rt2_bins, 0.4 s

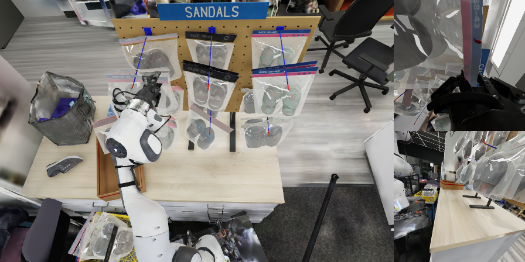R 642 -38 795, 81 -55 -21, 21 -7 98, 38. Camera 10 -1 1447, 48 -12 -87, -35 -94 -6

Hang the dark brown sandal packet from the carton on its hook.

0 143 121 128 128 128 128 255
